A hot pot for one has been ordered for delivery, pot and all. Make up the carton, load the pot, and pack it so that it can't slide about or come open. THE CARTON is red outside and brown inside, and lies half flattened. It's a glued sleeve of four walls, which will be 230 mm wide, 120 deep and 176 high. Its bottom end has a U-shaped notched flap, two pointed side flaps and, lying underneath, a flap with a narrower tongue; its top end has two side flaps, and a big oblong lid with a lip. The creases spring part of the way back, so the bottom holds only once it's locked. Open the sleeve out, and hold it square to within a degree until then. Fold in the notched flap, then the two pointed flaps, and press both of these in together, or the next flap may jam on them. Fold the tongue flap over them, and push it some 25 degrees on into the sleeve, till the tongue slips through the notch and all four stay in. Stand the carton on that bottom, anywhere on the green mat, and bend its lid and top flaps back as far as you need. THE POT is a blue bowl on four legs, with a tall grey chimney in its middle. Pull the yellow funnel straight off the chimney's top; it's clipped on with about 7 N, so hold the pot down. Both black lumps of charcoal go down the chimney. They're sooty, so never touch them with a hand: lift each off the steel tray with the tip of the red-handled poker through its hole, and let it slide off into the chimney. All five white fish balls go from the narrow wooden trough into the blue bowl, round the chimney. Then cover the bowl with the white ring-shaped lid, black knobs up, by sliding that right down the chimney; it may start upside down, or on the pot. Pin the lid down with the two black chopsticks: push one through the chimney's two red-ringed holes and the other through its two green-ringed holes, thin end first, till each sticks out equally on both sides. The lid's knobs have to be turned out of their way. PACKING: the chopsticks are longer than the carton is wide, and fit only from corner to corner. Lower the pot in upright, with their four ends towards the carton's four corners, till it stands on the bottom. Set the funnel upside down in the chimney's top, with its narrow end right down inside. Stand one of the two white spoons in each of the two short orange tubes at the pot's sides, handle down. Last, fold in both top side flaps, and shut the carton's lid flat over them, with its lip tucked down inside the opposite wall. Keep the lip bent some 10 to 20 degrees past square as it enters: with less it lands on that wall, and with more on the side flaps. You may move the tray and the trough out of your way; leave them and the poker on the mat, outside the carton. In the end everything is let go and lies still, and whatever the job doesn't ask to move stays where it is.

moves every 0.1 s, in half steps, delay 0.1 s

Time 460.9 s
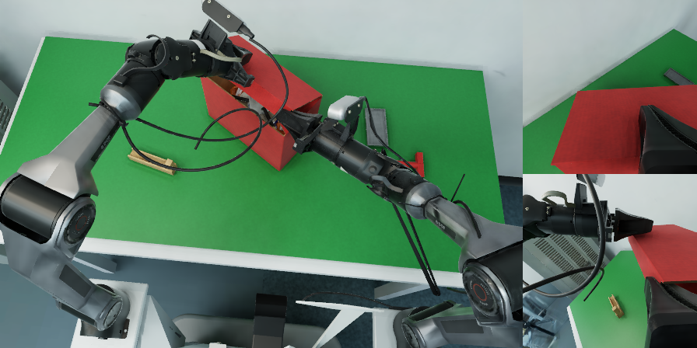C568 R511660341421507561555552565002 L497657370556562555570501428000

R503512503537504470498 L497494495
R503514503537504469498 L497494495
R502520501533502469498 L494506490
R499524498530502473498 L491520485
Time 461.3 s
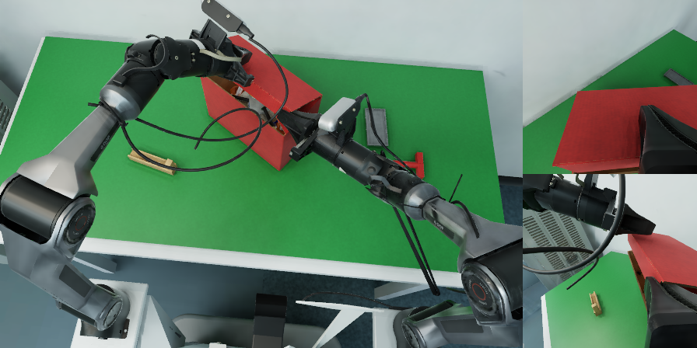C568 R512661342423508563562529573002 L496657370556562555570501428000

R497526495529502475498 L490532485
R498526493529502475498 L489534487
R499516496521502483498 L492522492
R499514496519502484498 L493518494
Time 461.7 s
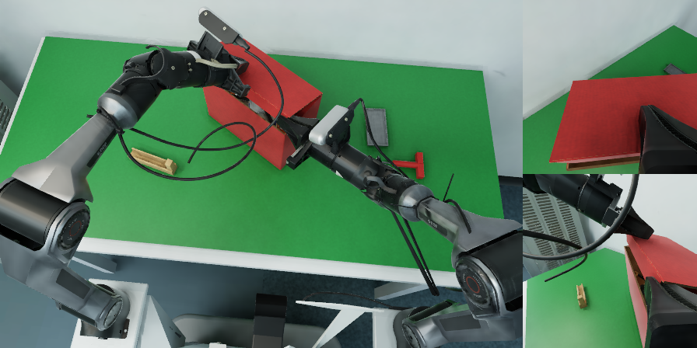C568 R511665341424508564564512576002 L495662367556562555570501428000

R500512494516500486498 L495518495
R500512494516500486498 L495520495
R499508496513500489498 L497514495
R499508496513500491498 L497512495
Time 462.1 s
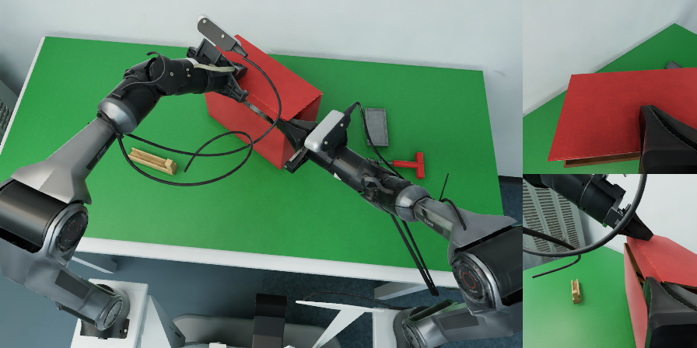C568 R511667341424509564565504576002 L494665367556561555570501428000

R500508494511500490498 L499516496
R498508493511500490498 L497520495
R498508493510502492498 L497522495
R500508494510502492498 L497522495
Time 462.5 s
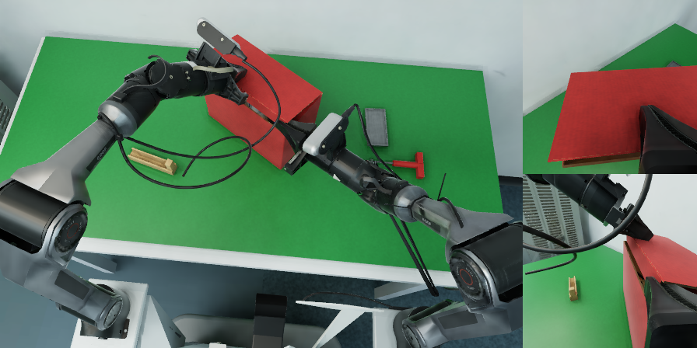C568 R511669341424509565565500576002 L494666367556561556570501428000

R501506496508502494498 L497518495
R501502496505500495498 L497516495
R499502496505500495498 L497516495
R499502496505500495498 L497516495
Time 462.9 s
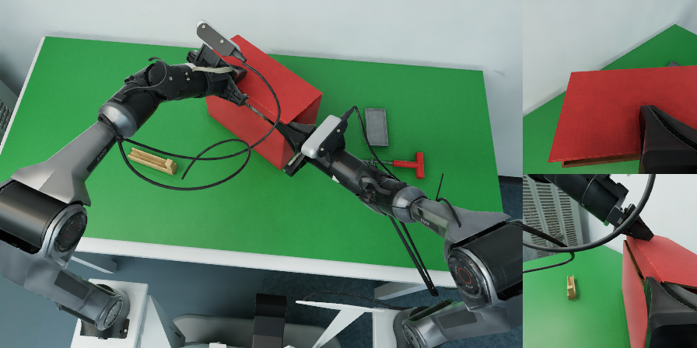C568 R511669341424508565565498576002 L494666367557560557570501429000

R499502496505500495498 L497516495
R499502496505500495498 L497516495
R499502496505500495498 L498516493
R499502496505500495498 L497516495
R499502496505500495498 L497516495
R501502496505500495498 L499516496
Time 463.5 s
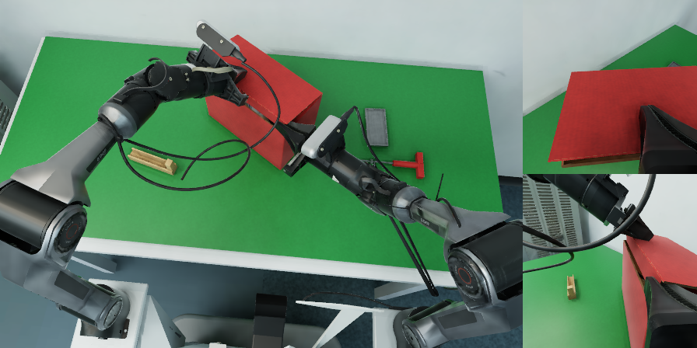C568 R511669341424508565565498576002 L494666367557560557570501429000

L499516496
L499516496
L499516496
L499514496
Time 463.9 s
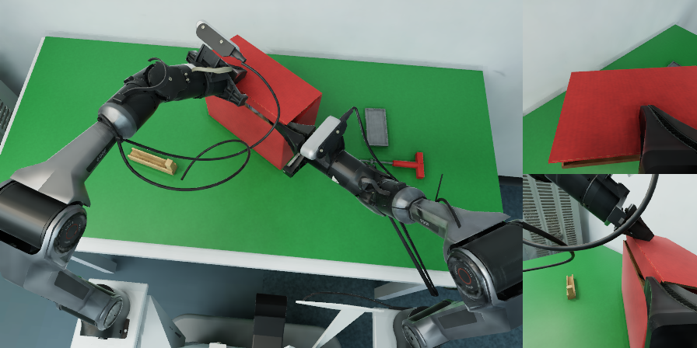C568 R510669341425508565565497576002 L494666367557560557570501429000

L499514496
L499514496
R501502498501500498514 L499514496
R501502498501500498505 L499514496
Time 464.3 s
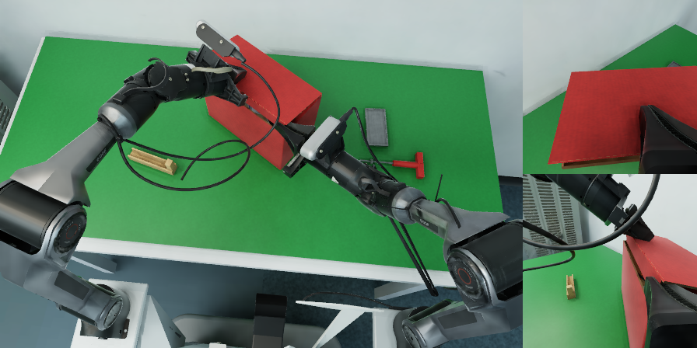C568 R510669340425508565565495576003 L494666367557560557570501429000

L499514496
R499500502492500506500 L500514494495502503500
R501500502492502506500 L499514496
R501500502492502506500 L499514496
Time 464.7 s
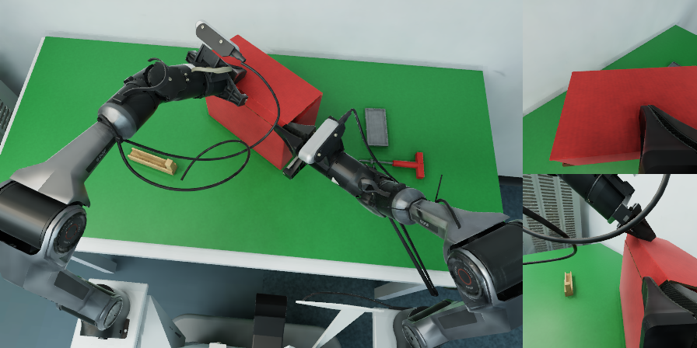C568 R510670340424508565564491576008 L494666367557560557570501429000

R501500502492500506500 L501526496
R501500502492500506500 L501538496
R501500502492502506500 L499548496
R501500502492502506500 L499560496495502505500
R501500502492502506500 L500558494493502504500
R501500502492500506500 L498558491490502506500
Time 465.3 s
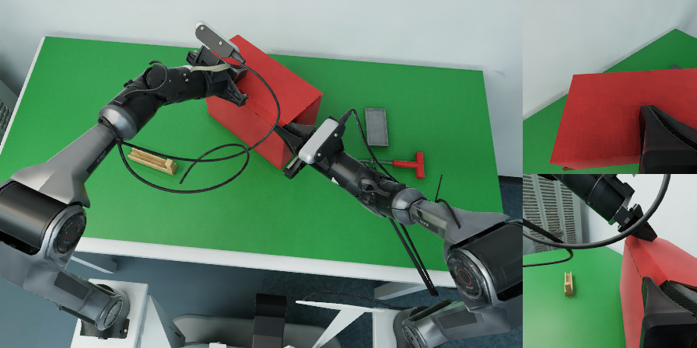C568 R510670340424508565564491576008 L494666367557557559570502429000

R502500501492500506500 L499556489488504507500
R504500499492502506500 L497556489488504507500
R509500496492502506500 L497556489488504507500
R515500490492502506500 L497556489488502507500
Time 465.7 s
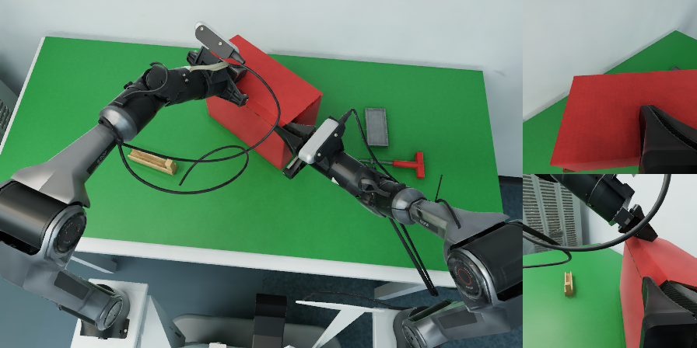C568 R510670340424508565564491576008 L494666368558556560571503429000

R520502487492502506500 L497556489488502507500
R525502482492500506500 L497556489487502509500
R527502482492500506500 L494556492487502509500
R527502482493500504500 L491556494488502507500
